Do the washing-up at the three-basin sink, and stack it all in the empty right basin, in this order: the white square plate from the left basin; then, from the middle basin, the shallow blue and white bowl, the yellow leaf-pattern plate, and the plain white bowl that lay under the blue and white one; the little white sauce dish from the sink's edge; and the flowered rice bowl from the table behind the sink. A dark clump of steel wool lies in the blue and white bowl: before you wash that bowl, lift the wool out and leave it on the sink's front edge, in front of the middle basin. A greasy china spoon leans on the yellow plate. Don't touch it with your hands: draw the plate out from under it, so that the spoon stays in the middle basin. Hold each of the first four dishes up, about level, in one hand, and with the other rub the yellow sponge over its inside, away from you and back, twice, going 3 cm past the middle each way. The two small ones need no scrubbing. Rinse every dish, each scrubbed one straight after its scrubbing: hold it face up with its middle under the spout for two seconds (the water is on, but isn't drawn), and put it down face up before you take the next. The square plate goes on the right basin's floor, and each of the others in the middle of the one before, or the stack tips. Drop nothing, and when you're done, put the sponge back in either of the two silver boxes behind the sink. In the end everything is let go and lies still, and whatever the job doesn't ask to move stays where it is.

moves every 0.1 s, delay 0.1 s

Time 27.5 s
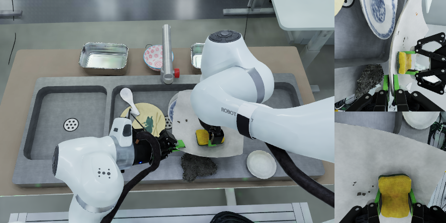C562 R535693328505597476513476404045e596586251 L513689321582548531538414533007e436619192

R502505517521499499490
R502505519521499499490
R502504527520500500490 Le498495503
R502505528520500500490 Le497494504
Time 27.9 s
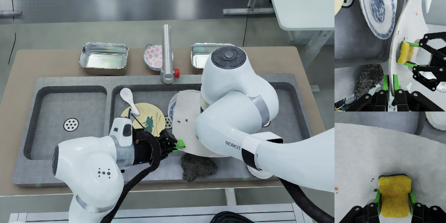C562 R535694336505600504514504401045e598586242 L513689321582548531538414533007e436619192

R502502527520499499490
R502501525520499499490
R502501519506500499490
R502503515493500500490
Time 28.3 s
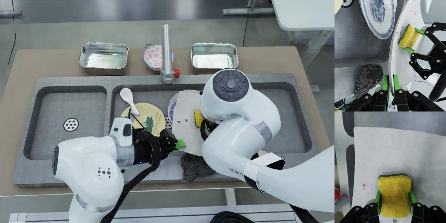C562 R535694346504595530514529405045e597587239 L513689321582548531538414533008e436618192

R502502505482500500490
R500502495480500501490
R499500480479500500490
R497499475479500500490 L498500502
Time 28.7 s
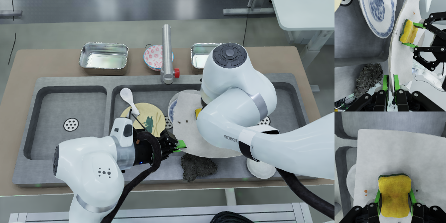C562 R536695346505600508513508401045e596586249 L514689320582548530538414533008e436617192

R498498475479500500490 L498501502
R498499474479500501490
R499497473479500501490
R499495474479500500490
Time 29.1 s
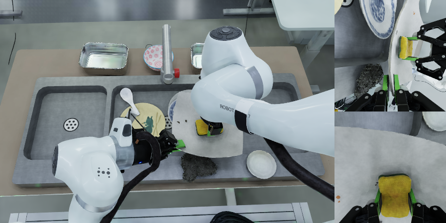C562 R535695335505598479512479403045e595586255 L513689321582548530538414533008e435617193

R499498481493499500490 Le498495504
R498501487506499500490 Le498495504
R500504495517499500490
R502504504519499499490
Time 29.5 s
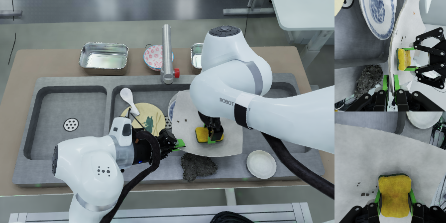C562 R535694329504597475513474404045e595586254 L513689321582548531538414533008e435616193

R502505519520500499490
R501505523520500499490 L500501498
R501503525520499500490
R502503526520499500490
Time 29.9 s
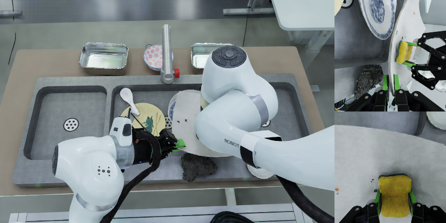C562 R535695336504600504514503401045e597586243 L513689321582548531538414533008e435616194

R502502527520500499490
R501501526520500499490
R501501519506500500490
R502502514493500500490
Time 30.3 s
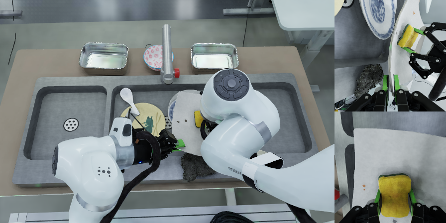C562 R535695346504595530514529405045e596587239 L513689321582548531538414533009e435616193

R501502505482500500490 Le498495503
R499501495480500500490 Le498495504
R499500480479500500490
R497498475479500500490 L500500502
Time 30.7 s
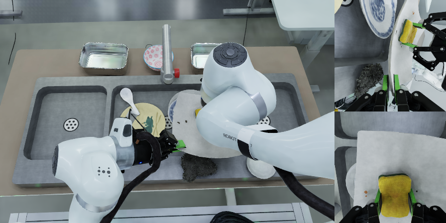C562 R536696346504600508513507401045e595586249 L514689320582548530538414533009e434615194

R498498474479499501490 L499501502
R499498475479499501490 L500501502
R499497474479500501490 L500501502
R498495474479500500490 L500500502
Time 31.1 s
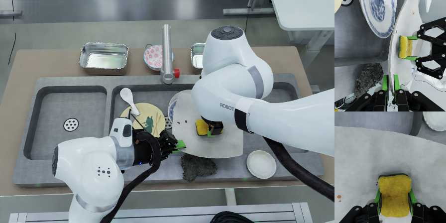C562 R536695335504598478513478403045e595586255 L514689320582548530538414533009e434615194

R498498481493499500490 L500500503
R499501486507499500490 L500500503
R500502489509499500490 L500501502
R501501492
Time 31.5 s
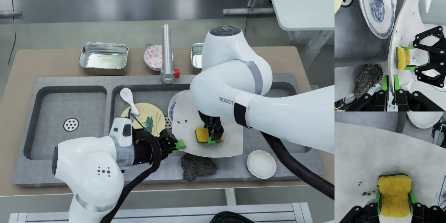C562 R535694328504596473514473405045e595586255 L514689320582548530538414533009e434615194

R502487506 L499501502
R505472510 L499501502
R506465505
R514474509501500499490 L495502503e498493506
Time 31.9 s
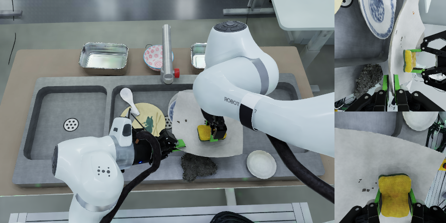C562 R536687329503596473513473405045e596586252 L513688321582548531538414533009e434615194

R522486518502500499490 L489502506e499491508
R525488521502500500490 L487502508
R524489519503500500490 L481502510501501501491
R525491520503500500490 L477503512
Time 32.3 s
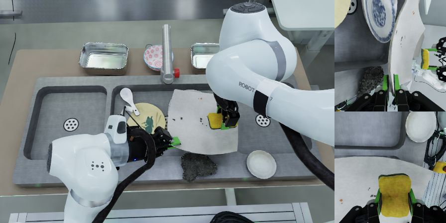C562 R544680336503597477512476404045e597586250 L509689323582548531538413532009e434613196

R527494521503500500490 L472503514
R527495523503499501490 L473503514500502501491
R526494523503499500490 L474503513
R526494522503500500490 L473503514
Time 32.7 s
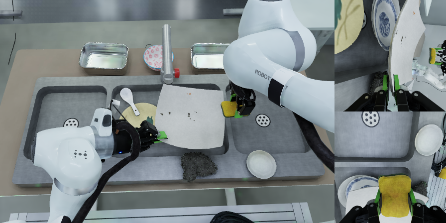C562 R555678345503598481512481403045e598586250 L499689328582548530539413531008e436611200

R527493522503500500490 L473503514500501501491e501487519
R526494522503500500490 L474503512e500487520
R526494522503500500490 L474502513500501501491
R526494523503500500490 L480502510
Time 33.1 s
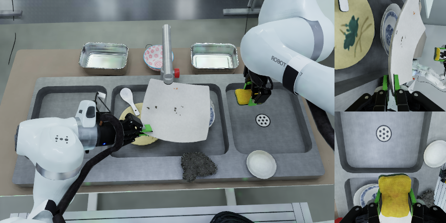C562 R565675354502599486512486402045e599586251 L487690334582549530541414530008e437607206

R527494523503499500490 L487502506
R526494522503499500490 L491502504500502500491
R527494523503500500490 L494502503
R527494523503500500490 L497501501
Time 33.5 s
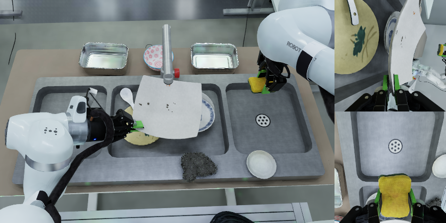C562 R576672364501600491512491401045e600586254 L482690337582549529541414529008e438605210

R526494522503500500490
R526494522503500500490 L501501498
R523495520503500500490
R521496518 Le495496501
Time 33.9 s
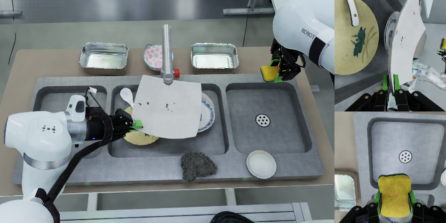C562 R586670373501600496511496401045e601586257 L481690337582549529541414529008e438604212

R516497514501499500490 Le494496502
R509498509
R508498507501500500490
R508498507
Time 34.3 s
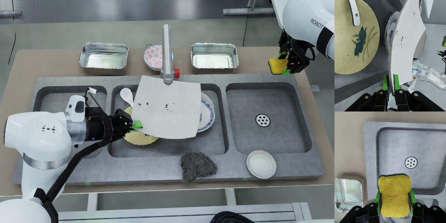C562 R592669377500600498511498401045e601586260 L481690337582549529541414529008e437603212

R510498508
R508499507501500500490
R507499505
R506499504
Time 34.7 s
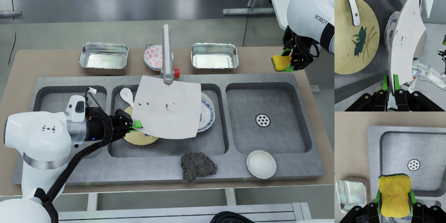C562 R595668380500600500510500401045e602586262 L481690337582549529541414529008e436603212

R506499504
R506499506
R504499504 Le495496502
R502500501 Le495496501
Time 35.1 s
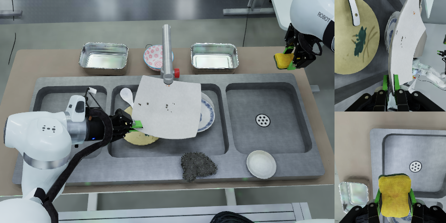C562 R597668382500600500510500401045e602586262 L481690337582549529542414529008e436603212

hold
hold
hold
hold
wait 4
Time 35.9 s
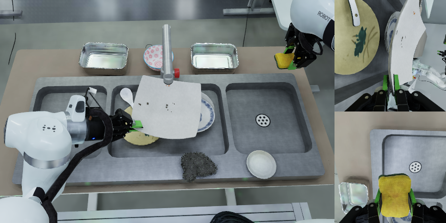C562 R597668382500600500511500401045e602586263 L481690337582549529542414529008e435602212

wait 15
L505500500
L510500499500499501491
L522500497
L529501496500498501491
L535501495
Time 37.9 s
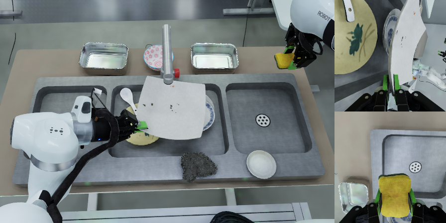C562 R597668382500600500511500401045e602586263 L487690336582550529542414530008e435603211

L534501498500497501491
L535500498
L535501496500498501491
L534501496500498501491
